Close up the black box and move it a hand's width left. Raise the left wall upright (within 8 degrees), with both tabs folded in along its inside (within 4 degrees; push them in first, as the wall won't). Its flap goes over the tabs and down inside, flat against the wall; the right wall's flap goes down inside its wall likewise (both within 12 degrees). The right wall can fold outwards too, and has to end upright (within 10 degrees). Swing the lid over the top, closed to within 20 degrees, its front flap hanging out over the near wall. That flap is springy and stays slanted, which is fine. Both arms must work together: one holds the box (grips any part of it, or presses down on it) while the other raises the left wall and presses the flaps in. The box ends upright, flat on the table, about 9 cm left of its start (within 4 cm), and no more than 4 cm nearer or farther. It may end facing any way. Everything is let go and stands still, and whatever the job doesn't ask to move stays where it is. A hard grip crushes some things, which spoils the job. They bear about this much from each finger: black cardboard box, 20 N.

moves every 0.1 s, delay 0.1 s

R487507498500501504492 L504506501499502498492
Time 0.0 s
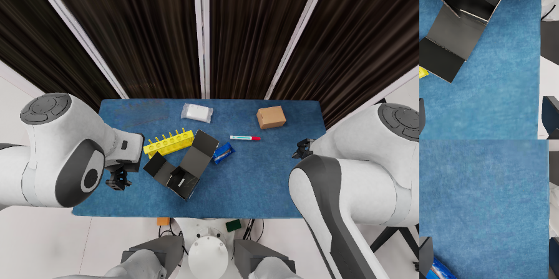C567 R564641284498600502492502400085e559559164 L440644287501600497497497400085e433558171

R473515497499503508492 L507512503499505496492
R469518496499503509495 L508514503499506495494
R462523495499504511493 L512519504498508493492
R458526495499505512493 L514523505498509492492
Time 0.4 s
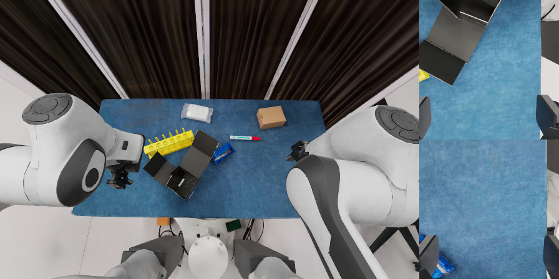C567 R558644283490600501490500400077e559559164 L440646288502600497493497400075e432558172

R462524496499505511493 L513521504498508492494
R460526496499506511492 L514523505498508492492
R458527496499506511492 L514523505498509492492
R462524496499506510495 L513521505498508492492
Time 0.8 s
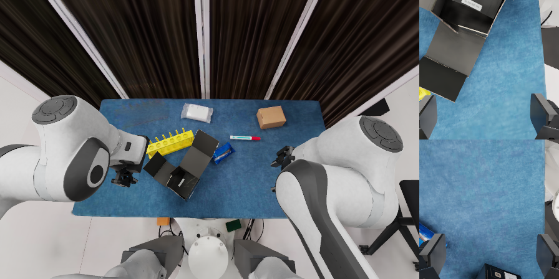C567 R547650282479598500487497401061e562558165 L443651289508600495486496401060e431556176

R461526495499506511492 L514522505498508492492
R459526496499506512492 L514523505498509492492
R464524496499506510492 L513521504498508492494
R462525495498506510492 L514522504498508492493
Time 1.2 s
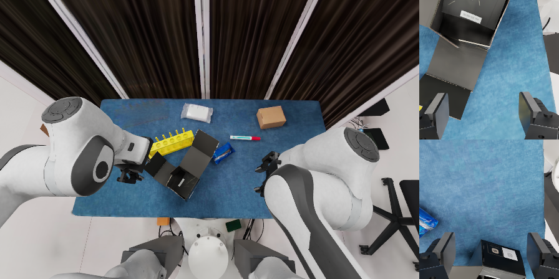C567 R536656280468595500483494402053e564558167 L446655290513599493478496402052e430555181

R459526495498506511493 L514523505498508491493
R464523496498506510495 L513521504498508492494
R463525495498506511492 L513522504498508492492
R461526495498506511492 L514523505498508492492
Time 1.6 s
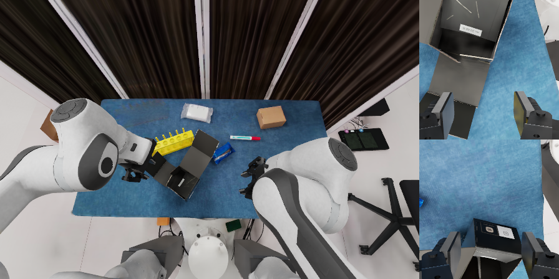C567 R525661279458591500479490403042e566556171 L449660291518598490471495404045e429553186

R466524496499505510495 L513520505499507493492
R464526495499504511493 L513522505498508493490
R463527495499504512492 L513522506498509492492
R468525496499503510495e499491532 L512520506498508493494
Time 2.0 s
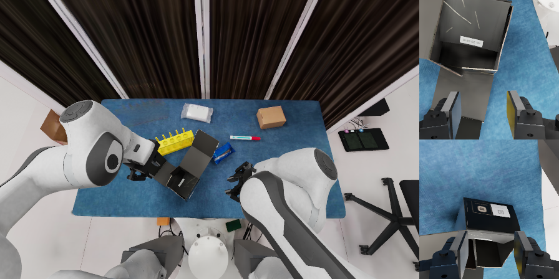C567 R513666277448585501475486404030e568554177 L452665291523596487464496407028e428552192

R467527495499503510492e495491537 L512521507498508493492
R466528496499503510492 L513521508498508492492
R469526497500503508495 L512519509499507493493
R468528496500503508493 L512520509499507493492
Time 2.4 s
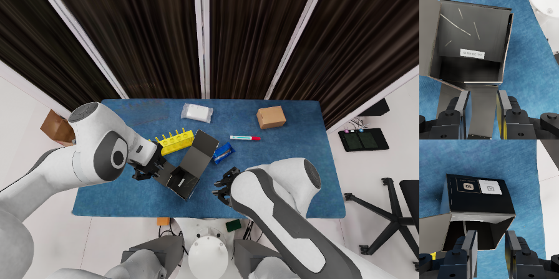C567 R503672276438578502473481406022e567552185 L455670292528595484458497409020e429551198

R468527497500503508493 L512520509499508493492
R469525499500503508495 L511519508498508493492
R479520502500502505500 L508515508499506495500
R482518504500501504492 L507514508499505496492
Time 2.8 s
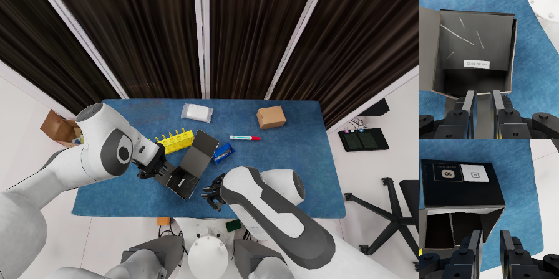C567 R493678273431572503472477407015e564551194 L457674293532593481452498412012e429551204

R484515505500501503492 L507512507499504496492
R484514504501502504495 L508511507499504496494
R485513503501501503500 L507511506499503496500
R487512502500501503500 L506510506500503497500
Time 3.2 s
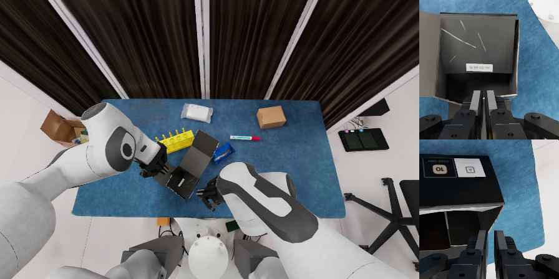C567 R489681274428569505471476407006e561550200 L458676293533592479449499414004e430551208

R488511502 L505510505500503497500
R488509502500500503500 L505509505500503497496
R487509501501500503500 L505509505500502497514
R487508500500500504500 L505509505500502497500
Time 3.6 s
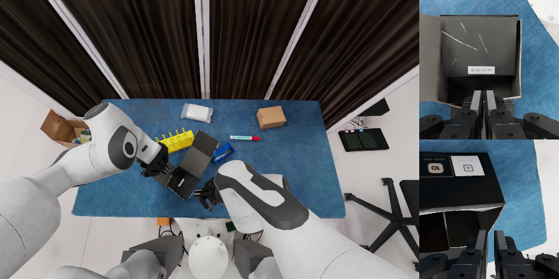C567 R487683274427568505470475408006e558550203 L459677294534591478447499415002e431551210

R489507499 L504508505500502497500
R492506500 L504507505500502498493
R494504500 L503506505500501498486
R494503500 L503505504500501498489
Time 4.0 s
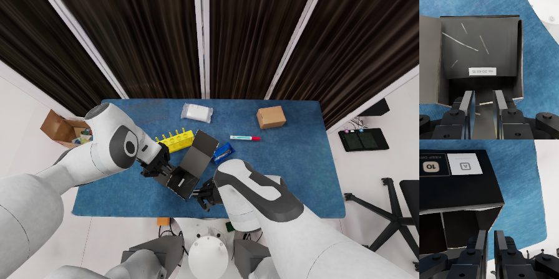C567 R486684274426567505470474408006e557551205 L459678294534591477446499416006e431551211

R495503500 L503505504
R495503500 L502505503
R496503500 L502504502
R497502500 L501502502
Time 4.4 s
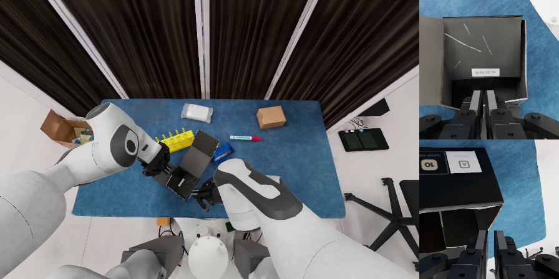C567 R485684274425566505471474408006e557551206 L460679295536591477446500416004e431551213

hold
hold
hold
hold
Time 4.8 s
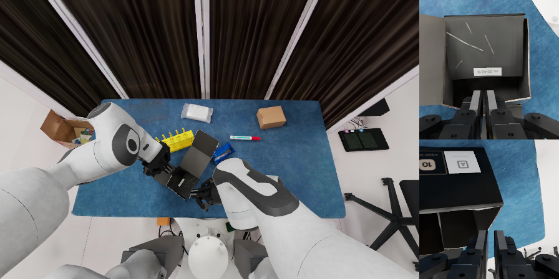C567 R484685274425566505471474408006e556551207 L460679295536591477446500416004e432551214

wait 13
L500500498
L500500498
L500500498
R500506499 L506509494
R499512499500499500500 L511517490
R496520500 L517524488
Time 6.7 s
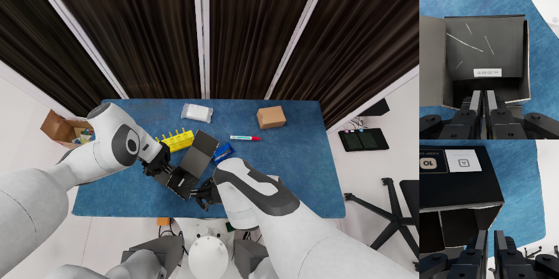C567 R484684274425566505471474408006e555551208 L461680294537590477446500416004e432551214

R495528502 L520530487
R494532504 L522533488
R493533506 L521534490
R490529509 L520535491
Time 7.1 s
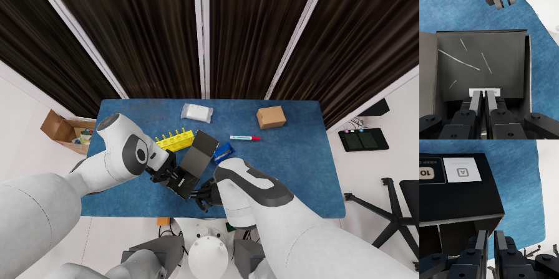C567 R483690273424565505472474408006e552552212 L467687289538590477447501415004e434551216

R487526511 L520535491
R488519510 L516540494
R491514508 L511544496
R494511505 L510544497
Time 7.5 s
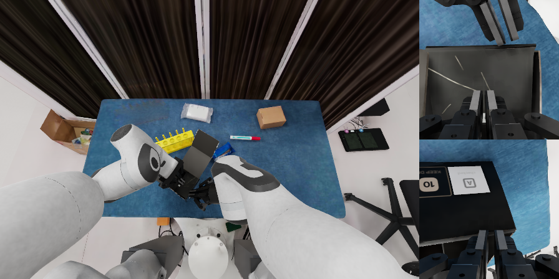C567 R481694275425565505472474408006e548553217 L472695286538590478447501415004e438552221

R496509504 L511543497500501503496
R497508503 L513534496500501503514
R497508502 L516526495
R497508502 L515516497
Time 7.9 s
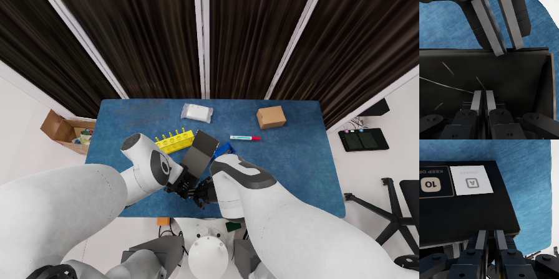C567 R481694276425565505472474408006e547553219 L475704283537590477447500415011e442554228

R498507501 L512510499501502501493
R499507500 L508507502501501501486
R499507499 L505506503501501501489
R499507499 L499501505
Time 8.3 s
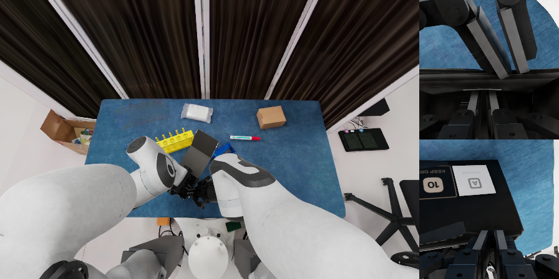C567 R480694276424565505472475408006e547554219 L477705283537590477447500415004e444554229

R499506499 L494496508
R499506499 L490483511
R499506499 L485469514501501502500
R500506499 L487464513
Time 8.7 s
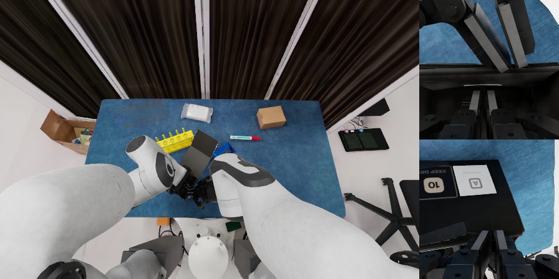C567 R480694276424565505472475408006e547554219 L475703284535591478446501416004e442553227

R500506498 L483460514501498504496
R500506498 L478460515502496505514
R500506498 L477465514502495506500
R500506498 L470474516502494507514
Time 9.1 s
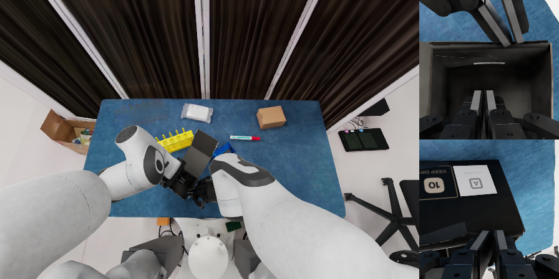C567 R480695276424565505472475408006e547554220 L469692290533593482447502415012e437551219

R500506498 L464483518501493507505
R500505498 L466491517500493507500
R500505498 L464503518502492507509
R500504498 L463511520504492507509
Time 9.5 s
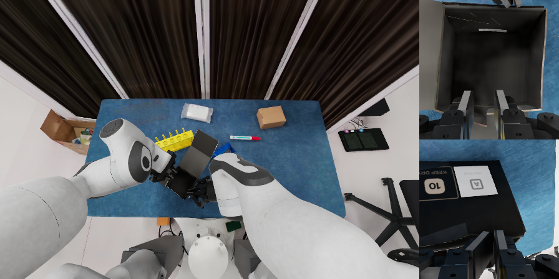C567 R480695277425565505472474408006e546554220 L460688294530595487453503412019e433551215

R500504498 L469514519504493507506
R500503498 L478526513502495507500
R500503498 L487536507501498507500
R500503498 L502536499500499506500
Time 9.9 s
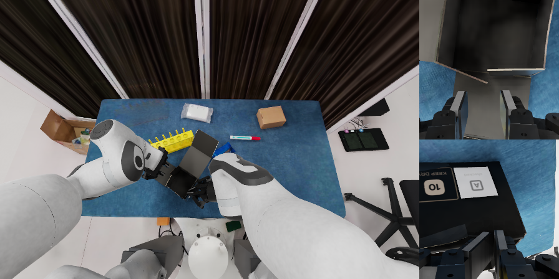C567 R480695277425566505472474408006e546554220 L453692298527596493458505409025e434551218

R500503498 L515533492500500504500
R500503498 L522523490
R500503498 L523514491
R500503498 L516508495
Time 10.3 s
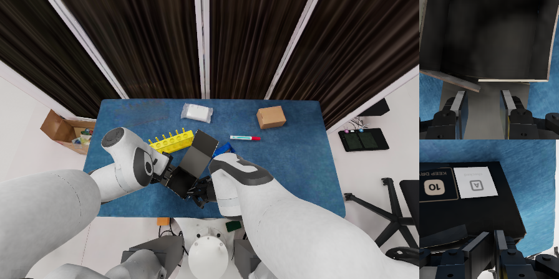C567 R480695277425566505472474408006e546554220 L457699295524597492458503409025e436552222

R500503498 L509505499
R500503498 L508504498
R500503498 L508504498
R500503498 L499504504499500499500
R500503498 L490504510498500497500
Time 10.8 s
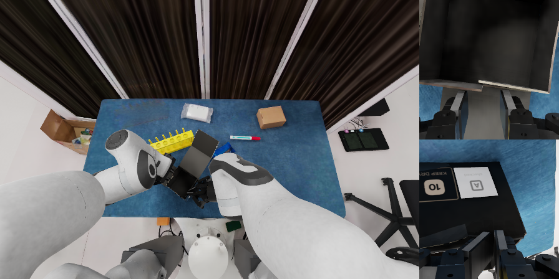C567 R480695277425566505472474408006e546554220 L457699295524597493459504409025e437552223

R500503498 L482494516495504495492
R500503498 L476486520492507494492
R500503498 L477482522492508494494
R500503498 L479481520493509495487
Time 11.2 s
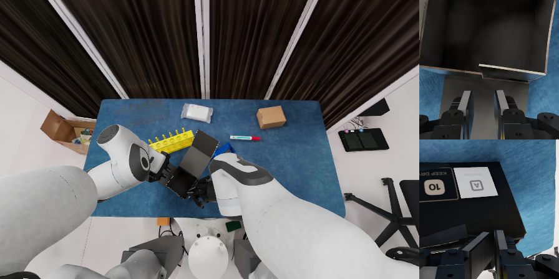C567 R480695277425566505472474408006e546554220 L453695298530595488456503410017e435552223

R500503498 L484485515494508496487
R500503498 L487488511495508497490
R500503498 L489491509495507498500
R500503498 L490494508495506499500
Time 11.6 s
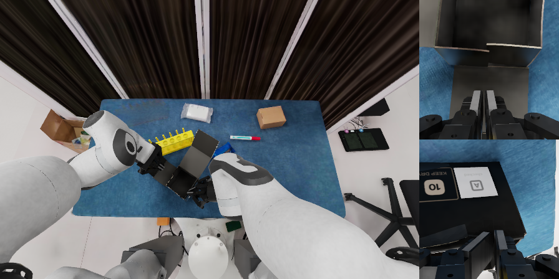C567 R480695277425566505472474408006e546554220 L450689301535592484452503413004e434552223

R500503498 L490495507496505500500
R500503498 L489496507496505500500
R500503498 L489496506496505500496
R500503498 L489496506496505499514
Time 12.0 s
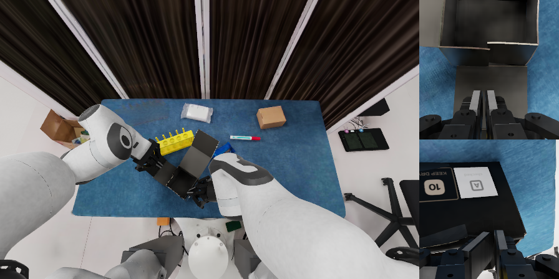C567 R480695277425566505472474408006e546554220 L449687302536591482449503414003e433552223

R500503498 L490498506496505500500
R500503498 L491500505497504501500
R500503498 L492503504497503501492
R500503498 L493504503497503502486
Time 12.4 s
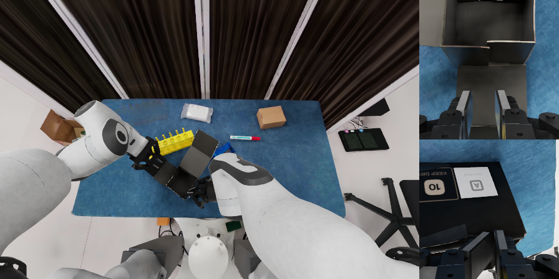C567 R480695277425566505472474408006e546554220 L448685303537591480448503415016e433552224

R500503498 L493504502497503502488
R500503498 L493504503497503502500
R500503498 L494503503498502501500
R500503498 L496503503
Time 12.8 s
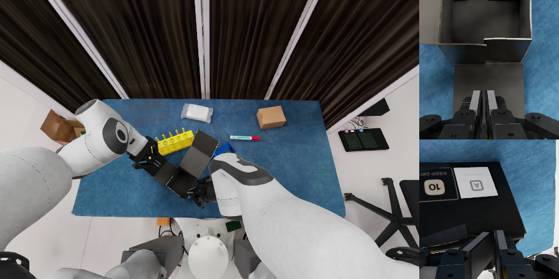C567 R480695277425566505472474408006e546554220 L446686303536591478447501415004e433553225

R500503498 L498502501
R500503498
R500503498
R500503498 L501498499
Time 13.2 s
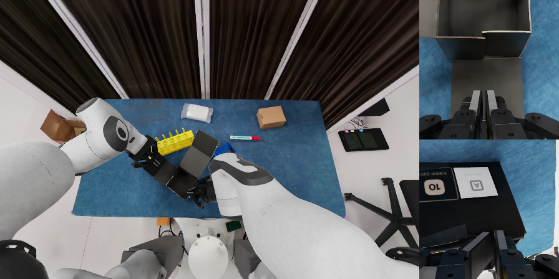C567 R480695277425566505472474408006e546554220 L446686304536591477446500416004e434553227

R500503498 L501498499
R500503498 L501498499
R500503498 L501498499
R500503498 L501498499
R500503498 L501498499
R500503498 L501498499
R500503498 L501498499
R500503498
R500503498
R500503498
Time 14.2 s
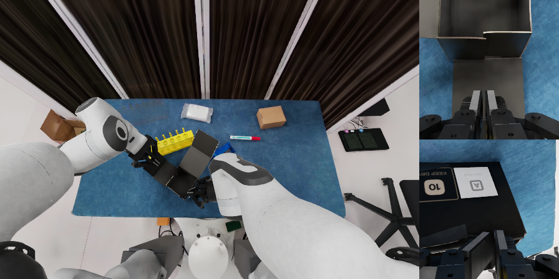C567 R480695277425566505472474408006e546554220 L446686304536591477446500416004e434553226

R500503498 L501501498
R500503498 L500501498
R500503498
R500503498
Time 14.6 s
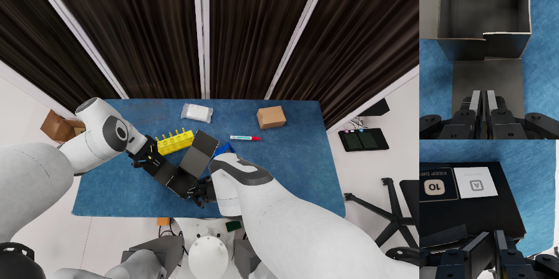C567 R480695277425566505472474408006e546554220 L446686304536590477446500416004e434553226

R500503498
R500503498
R500503498
R500503498 L486502505502499499496
R500503498 L471503508504498498514
R500503498 L460504511506497497500
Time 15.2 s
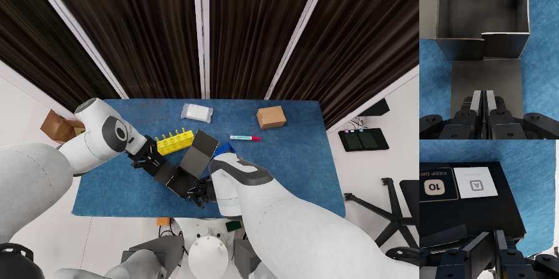C567 R480695277425566505472474408006e546554220 L444686304537590478446501416003e433553226

R500503498 L454511514508496495500
R500503498 L454517516509495494492
R500503498 L460522517509495494486
R500503498 L469535515510494495488
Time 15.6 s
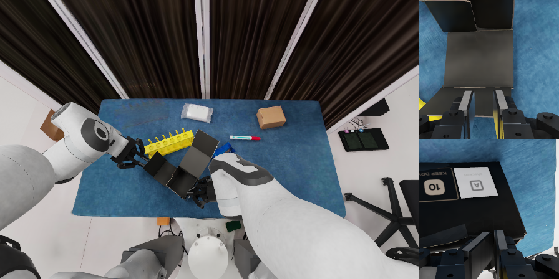C567 R480695277425566505472474408006e546554220 L430687305543589487450511414006e431553228

R500503498 L478545513511494496500
R500503498 L485544510509495498500
R500503498 L495548503508496499500
R500503498 L502550500508496500500
